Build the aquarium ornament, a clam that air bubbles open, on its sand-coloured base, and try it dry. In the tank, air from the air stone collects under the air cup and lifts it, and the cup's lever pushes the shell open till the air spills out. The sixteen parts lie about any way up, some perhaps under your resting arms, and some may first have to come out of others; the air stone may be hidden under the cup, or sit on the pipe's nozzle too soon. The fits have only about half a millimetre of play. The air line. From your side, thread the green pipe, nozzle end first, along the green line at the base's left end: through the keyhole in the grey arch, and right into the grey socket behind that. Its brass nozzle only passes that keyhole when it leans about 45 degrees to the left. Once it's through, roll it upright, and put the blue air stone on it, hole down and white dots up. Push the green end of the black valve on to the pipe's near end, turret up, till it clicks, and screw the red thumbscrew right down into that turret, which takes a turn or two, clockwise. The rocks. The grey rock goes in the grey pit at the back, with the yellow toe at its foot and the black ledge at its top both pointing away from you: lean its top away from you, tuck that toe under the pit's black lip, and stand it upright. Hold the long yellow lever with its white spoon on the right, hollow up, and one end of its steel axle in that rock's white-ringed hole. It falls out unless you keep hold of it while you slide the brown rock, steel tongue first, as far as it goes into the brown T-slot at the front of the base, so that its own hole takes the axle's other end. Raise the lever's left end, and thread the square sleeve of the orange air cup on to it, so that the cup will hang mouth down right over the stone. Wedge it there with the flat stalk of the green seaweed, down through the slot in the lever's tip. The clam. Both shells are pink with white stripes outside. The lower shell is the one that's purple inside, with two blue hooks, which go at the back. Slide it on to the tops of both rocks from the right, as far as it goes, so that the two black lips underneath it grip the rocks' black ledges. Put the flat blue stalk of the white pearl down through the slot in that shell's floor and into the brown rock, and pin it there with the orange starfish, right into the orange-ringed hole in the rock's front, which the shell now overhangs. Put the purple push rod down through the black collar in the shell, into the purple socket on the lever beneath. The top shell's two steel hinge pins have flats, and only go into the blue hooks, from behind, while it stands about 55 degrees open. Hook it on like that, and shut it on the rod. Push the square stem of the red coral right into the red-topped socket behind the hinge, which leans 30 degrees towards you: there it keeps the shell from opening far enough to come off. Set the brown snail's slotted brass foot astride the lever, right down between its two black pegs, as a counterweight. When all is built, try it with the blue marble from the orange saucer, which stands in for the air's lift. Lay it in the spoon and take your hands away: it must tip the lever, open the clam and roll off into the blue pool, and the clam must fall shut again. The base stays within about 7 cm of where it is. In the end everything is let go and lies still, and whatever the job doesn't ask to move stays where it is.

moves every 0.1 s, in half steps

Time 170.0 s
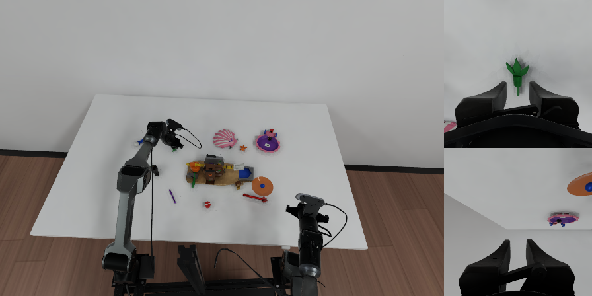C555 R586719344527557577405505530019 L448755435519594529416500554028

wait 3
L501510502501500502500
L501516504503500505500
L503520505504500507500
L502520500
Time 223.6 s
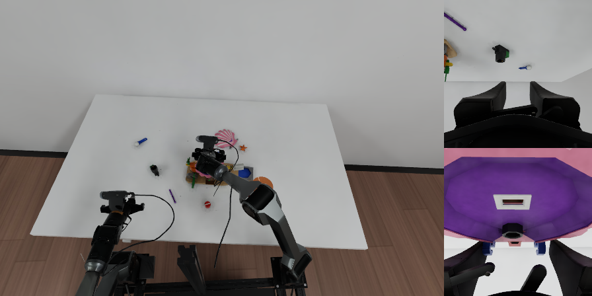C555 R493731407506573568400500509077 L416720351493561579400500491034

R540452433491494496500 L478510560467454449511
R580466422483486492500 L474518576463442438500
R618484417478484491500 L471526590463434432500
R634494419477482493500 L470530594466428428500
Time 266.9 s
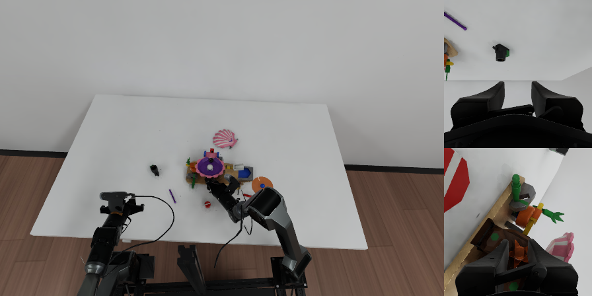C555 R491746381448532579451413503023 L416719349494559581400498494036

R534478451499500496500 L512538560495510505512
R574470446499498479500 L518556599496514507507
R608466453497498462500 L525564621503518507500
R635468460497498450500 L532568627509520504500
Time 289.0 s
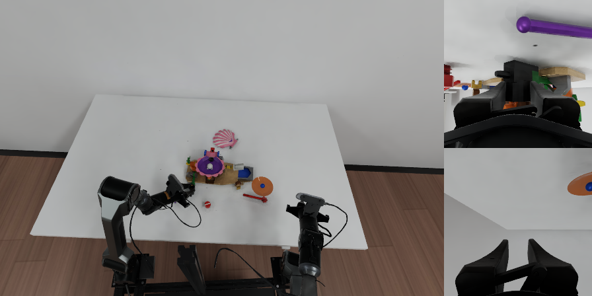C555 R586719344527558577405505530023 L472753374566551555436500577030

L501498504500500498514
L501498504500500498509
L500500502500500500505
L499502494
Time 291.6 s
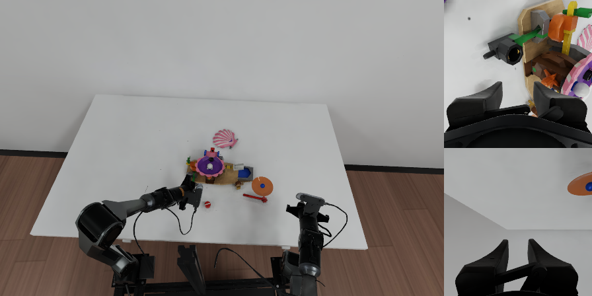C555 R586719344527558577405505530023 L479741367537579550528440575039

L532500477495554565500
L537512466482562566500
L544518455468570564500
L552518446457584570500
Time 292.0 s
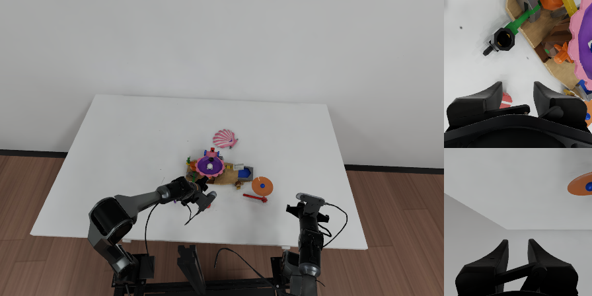C555 R586719344527558577405505530023 L485741362518593531572466561039

L544528445447580557500
L535538447444572546500
L523554462461546528500
L516562477476528513500
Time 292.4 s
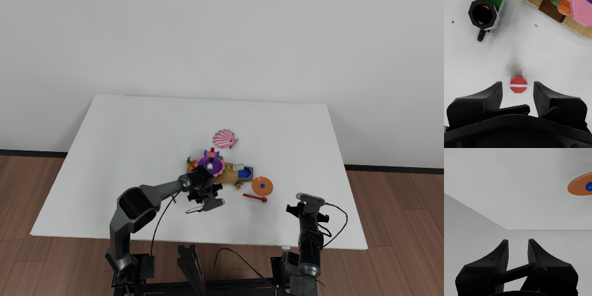C555 R586719344527558577405505530023 L490747356501600503593498536039

L511546486489512504500
L512524495494506499500
L509510496
L509506496
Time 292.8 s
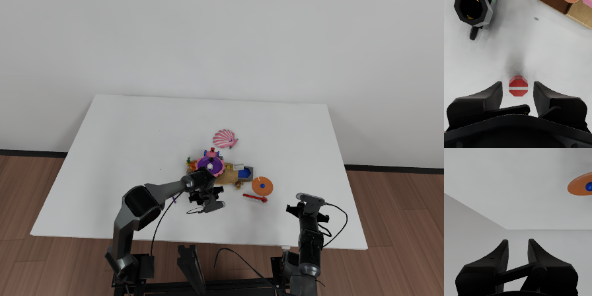C555 R586719344527558577405505530023 L490751356500600501594499534039

L507506496
L507506496
L507504497
L504502499
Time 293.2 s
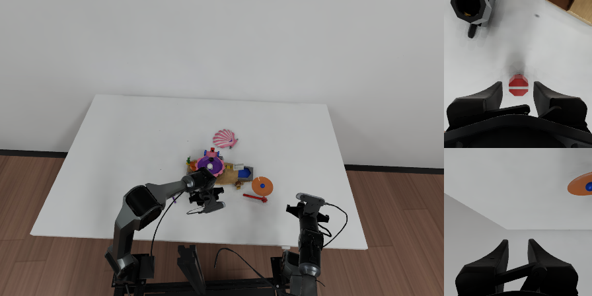C555 R586719344527558577405505530023 L491752355500600500594500533039

L504500501
L504498501
hold
hold
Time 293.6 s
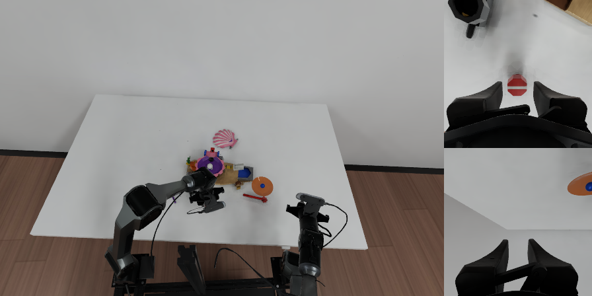C555 R586719344527558577405505530023 L491752355501600500594499533039

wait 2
L500510500
L500516502502502500500
L498520501
L496516499
L493518496
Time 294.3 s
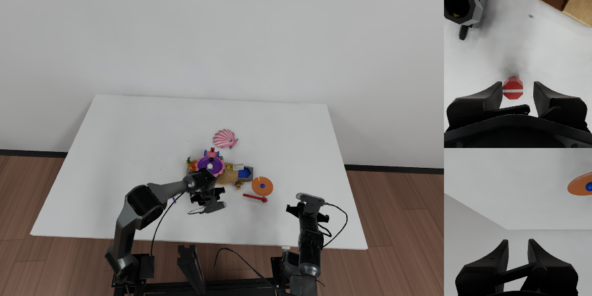C555 R586719344527558577405505530023 L492754356502600501594498533039

L491522494
L491524494
L490528491497504505500
L490528491497504505500
L490526491499502506500
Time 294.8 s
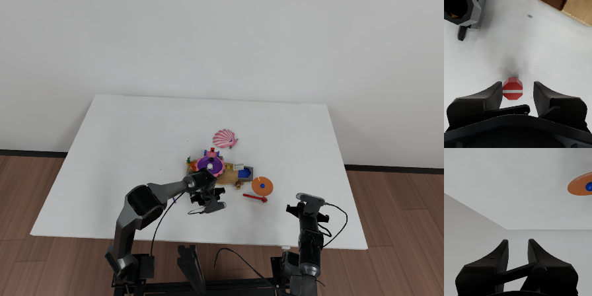C555 R586719344527558577405505530023 L492754356502600501595497532039

L490526491497502505495
L489526493497502505495
L489526493497502503492
L489526493497500505492
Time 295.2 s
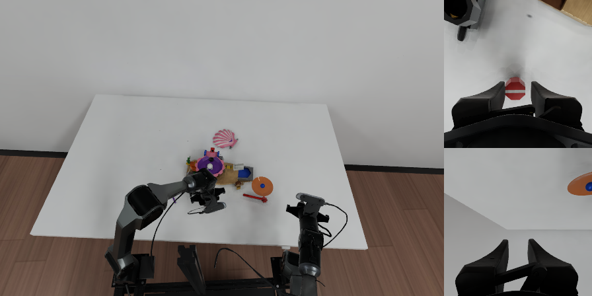C555 R586719344527558577405505530023 L492754356502600501595498531031

L489526493497500505492
L489526493497500503492
L490526491497500503492
L489526493497500505492
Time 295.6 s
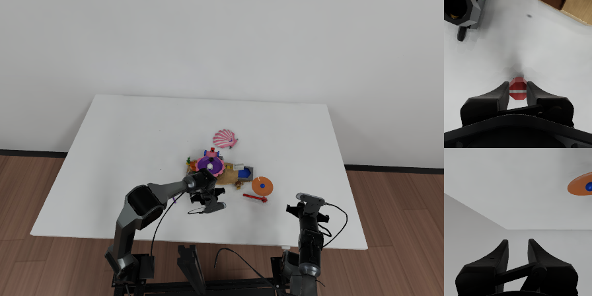C555 R586719344527558577405505530023 L492754356502600501595498531020

L489526493497500505492
L489526493497500503492
L489526493497500503493
L490526491497500505494
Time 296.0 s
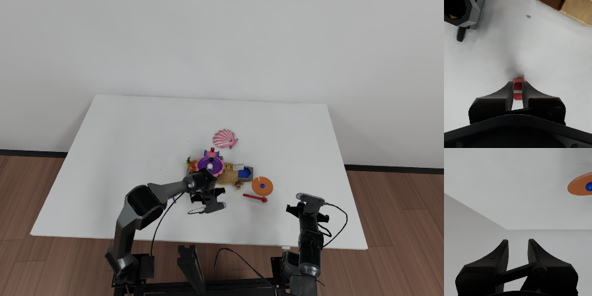C555 R586719344527558577405505530023 L492754356502600502595497531010

L488528491497500505495
L488528491497500505495
L486528490497500505500
L484528490496500507500
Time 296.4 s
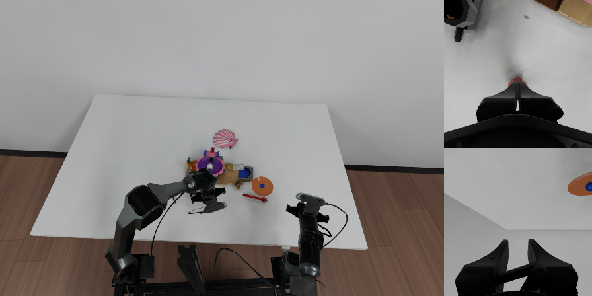C555 R586719344527558577405505530023 L493754357503600502595496531000

L484528490496500507500
L484526488494500507500
L484526488494500507500
L484528490496500507500
L484526490496500507500
L484526490494500507500
L484526490494500507500
L484526488496500507500
L484526490496498507500
L484526490494498507500
L484526490494500507540
L484528488496500507540
L484528490496500507530
L482526488494500507510
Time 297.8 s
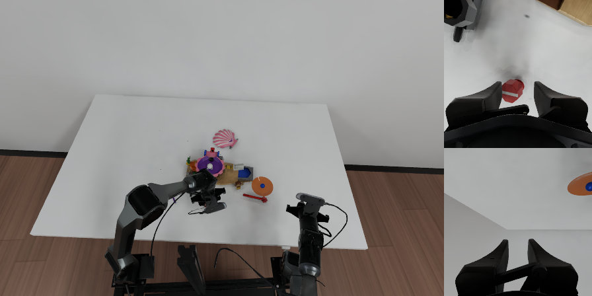C555 R586719344527558577405505530023 L492755356502600501595498531041

L484522490496500507500
L491508496
hold
L500494502
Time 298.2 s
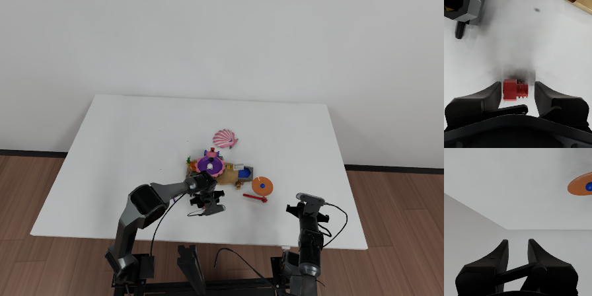C555 R586719344527558577405505530023 L491758355500600500595500531041

L500496502
L500496502
L502496500
L502496500
L502496500
L500496500
L500496502
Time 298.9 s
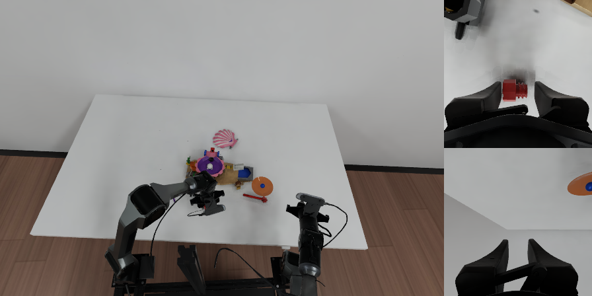C555 R586719344527558577405505530023 L491758355500600500595500531041

hold
L498466500498498500500
L496434499
L496418501
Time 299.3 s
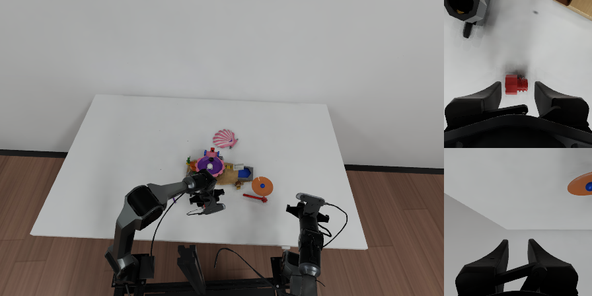C555 R586719344527558577405505530023 L491752355500600500595500531041

L497418503
L498446501
L498474501
L498490501
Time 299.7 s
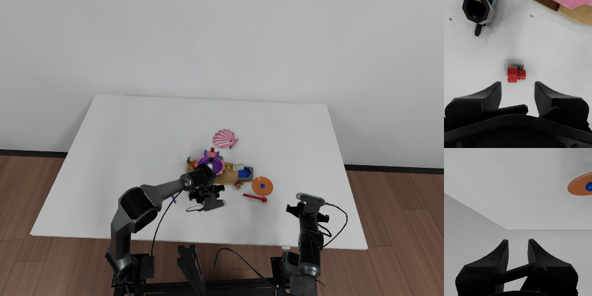C555 R586719344527558577405505530023 L491744355500600500595500531041

L499496504
L499496504
L499496504
L499496504
hold
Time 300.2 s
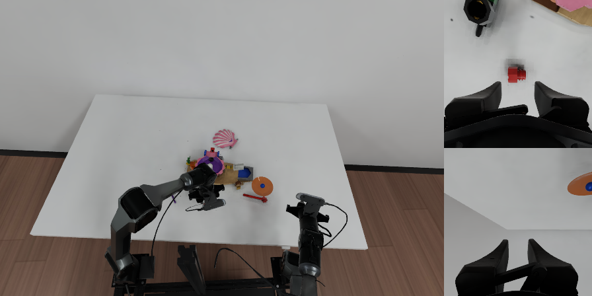C555 R586719344527558577405505530023 L491744355500600500595500531041

hold
hold
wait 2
L500496502517486490500
L496492507535474482500
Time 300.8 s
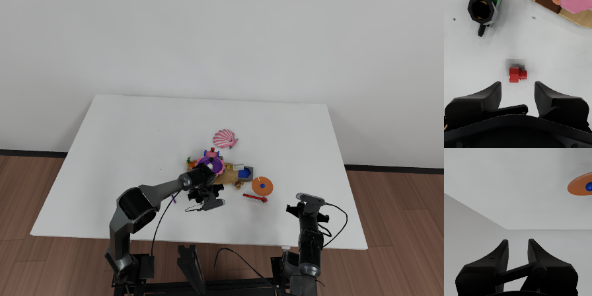C555 R586719344527558577405505530023 L490743355502600503594497535041

L490490514550456462500
L491488520557448448500
L488492524549442429500
L489494528539444421500
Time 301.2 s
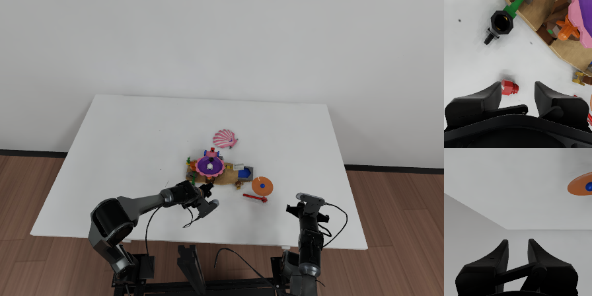C555 R586719344527558577405505530023 L486742358522591535574461555041

L497496520523464438500
L501502504502466429500
L500508490487464415500
L496524474462454401500
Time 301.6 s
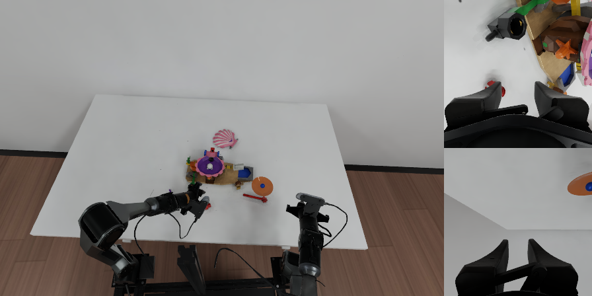C555 R586719344527558577405505530023 L484744359546576545538437568041

L499532463440452396500
L502534457421456399500
L500536455411462405500
L500530463414466418500
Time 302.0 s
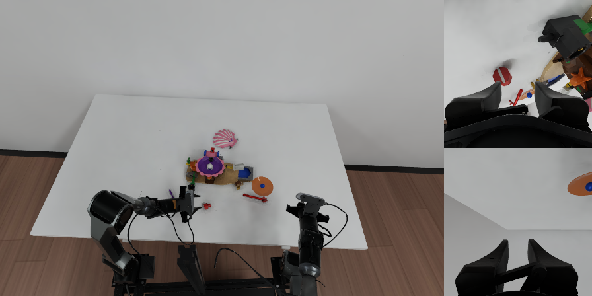C555 R586719344527558577405505530023 L482750355571561535486464592041

L500526465420472430500
L516528477444484452500
L530534485466492469500
L527524490485498484500
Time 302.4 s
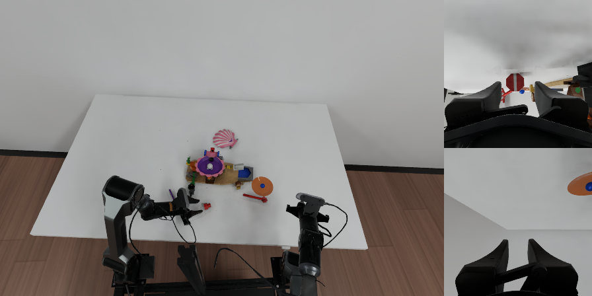C555 R586719344527558577405505530023 L483755353581552527470497595041

L520508494494500490500
L513496497499502494500
L512494495
L510496492
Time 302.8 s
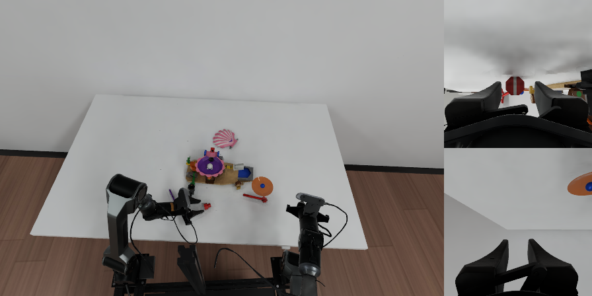C555 R586719344527558577405505530023 L484756353582551527469499595041

L510496492
L508496494
L505498495
hold
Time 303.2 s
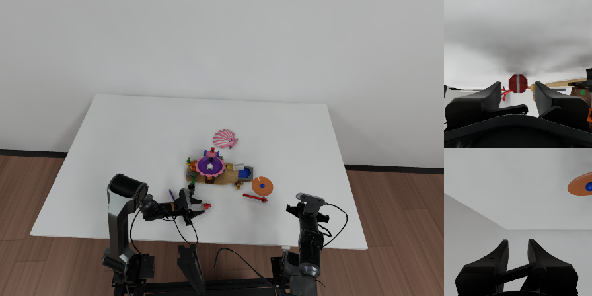C555 R586719344527558577405505530023 L485756353583549526470499595041

hold
hold
hold
L506504501
L512508503498504500500
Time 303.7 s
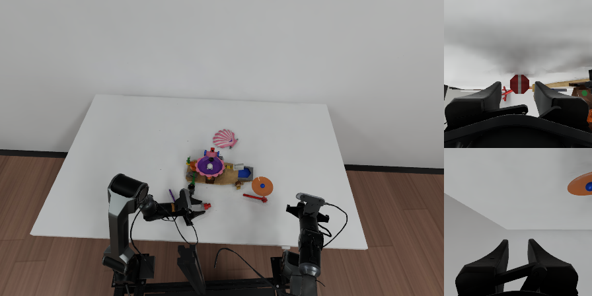C555 R586719344527558577405505530023 L486756352583550526471500596041

L515510506
L511506507
L512506503500504500500
L514506503
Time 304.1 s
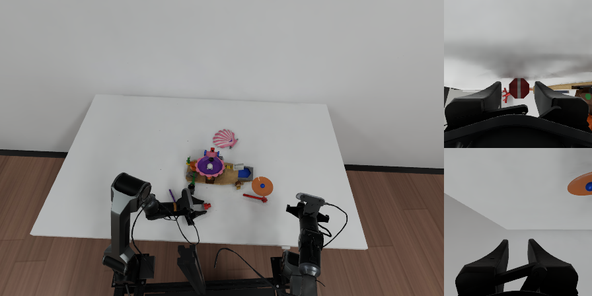C555 R586719344527558577405505530023 L488758353584549524472500596041

L515508506498506500500
L513508505
L507506504
L502504499
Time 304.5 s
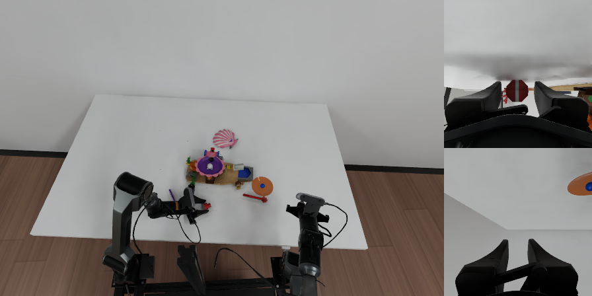C555 R586719344527558577405505530023 L489758354584549523473500596041

L500504498500502502495
L500502498500502502495
L500502498500502502492
L500502500500500502492
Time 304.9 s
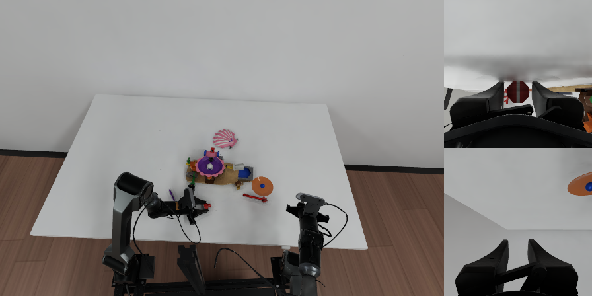C555 R586719344527558577405505530023 L489759354584549522474500597033

L500502500500500502492
L500500500500500500492
L500498502500500500492
L500498502500500500492
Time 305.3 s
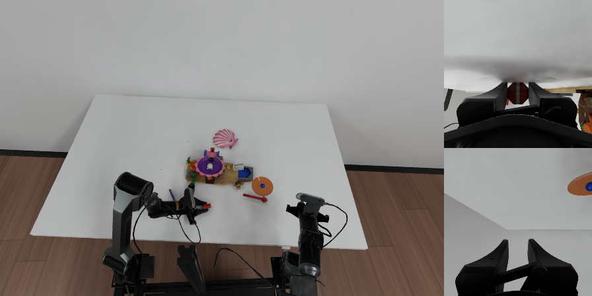C555 R586719344527558577405505530023 L489759354584550522474501597026

L500498502500500500495
L500498502500500500495
L500498502502500500506
hold
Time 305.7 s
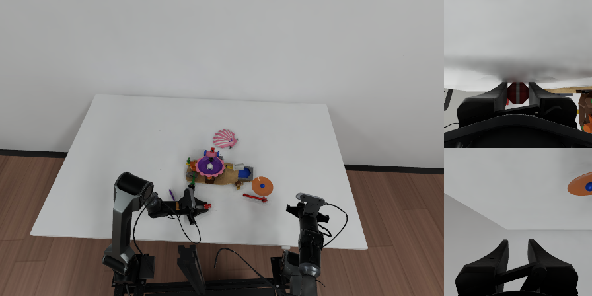C555 R586719344527558577405505530023 L490759354584550522475501597025

hold
hold
L499470504500496502500
L497442505499490504500
L488432516487462511500
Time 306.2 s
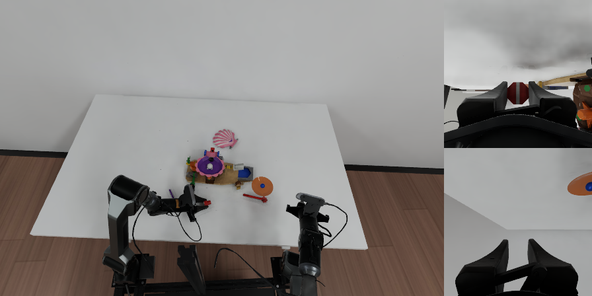C555 R586719344527558577405505530023 L490753356582551526471499596025

L479438520475438517500
L468454531460416513500
L459462542452402505500
L456468539442396494500
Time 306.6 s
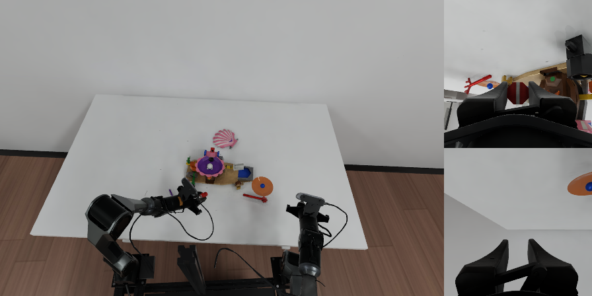C555 R586719344527558577405505530023 L485744361562563547434510574025

L459466535440396486500
L461472528432394476500
L464480520425394470500
L474490512414392463500
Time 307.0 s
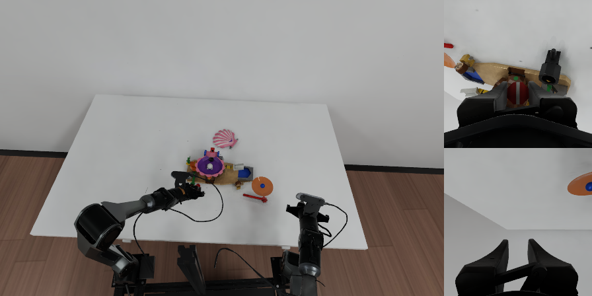C555 R586719344527558577405505530023 L479739366541575552409533525025

L477494509410390462500
L479502510404392461500
L479510510400392460500
L484514508397398457500
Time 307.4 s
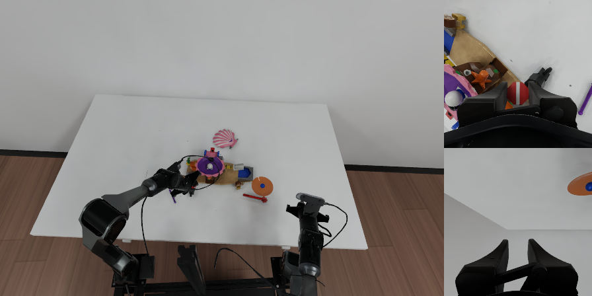C555 R586719344527558577405505530023 L475738370532590529430543443025

L488512509397402457500
L489510510405414459500
L492510508413426461500
L496520507435448470500
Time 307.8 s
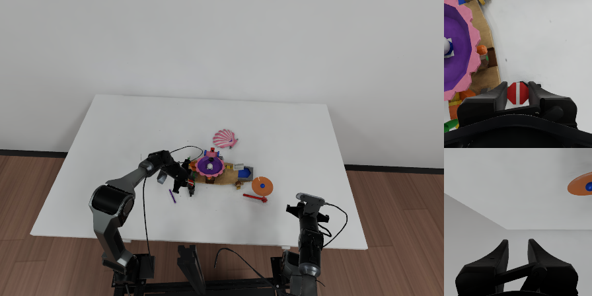C555 R586719344527558577405505530023 L473739373544590502475514404025

L499532504454466477500
L502526500472482487500
L504514499485490492500
L504504499493496496500
